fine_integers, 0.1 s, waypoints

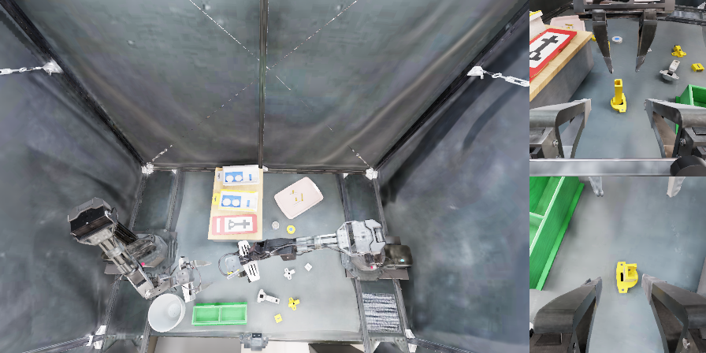R -69 94 104, -23 60 -77, 93 36 0, 38. L -89 187 126, 28 -82 -51, -95 -32 0, 63. Camera -164 1 1135, 44 -2 -90, 1 -100 3
-6881,9385,10413,-14264,-20749,-5111,3800,-8905,18733,12595,18852,-13474,10808,6260

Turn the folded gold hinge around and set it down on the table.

-6454,10593,9727,-14317,-20721,-5105,3784,-8855,18767,12356,18871,-13526,10811,6260
